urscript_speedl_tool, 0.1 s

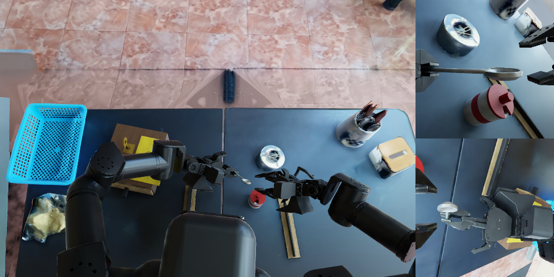R 189 1090 311, -73 62 29, 3 -40 92, 35. L 109 1183 377, 83 56 2, -31 48 -82, 5. Camera 1257, 1 92 40, 100 -1 0

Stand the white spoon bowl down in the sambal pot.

speedl(in_tool([-0.003, -0.022, 0.011, 0.37, -0.49, -0.20]), a=5) # right
rq_move(167) # right
speedl(in_tool([0.024, -0.012, -0.023, 0.19, 0.04, 0.70]), a=5) # left
rq_move(255) # left
